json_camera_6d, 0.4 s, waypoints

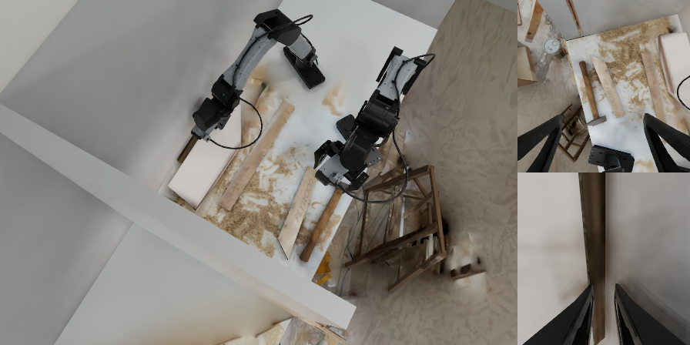R -185 -186 1461, -44 12 89, -78 -54 -31, 28. L 197 14 1127, -34 58 74, -73 -66 18, 98. Camera 1394, 0 -31 -95
{"right": {"position": [-0.185, -0.186, 1.461], "rotation": [-0.447, 0.832, -0.328, -0.779, -0.543, -0.314], "gripper": 0.028}, "left": {"position": [0.197, 0.014, 1.127], "rotation": [-0.595, 0.481, -0.643, -0.730, -0.659, 0.183], "gripper": 0.098}}

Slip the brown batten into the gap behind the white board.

{"right": {"position": [-0.173, -0.192, 1.441], "rotation": [-0.446, 0.835, -0.324, -0.781, -0.539, -0.314], "gripper": 0.027}, "left": {"position": [0.197, 0.014, 1.127], "rotation": [-0.595, 0.481, -0.644, -0.730, -0.658, 0.184], "gripper": 0.098}}
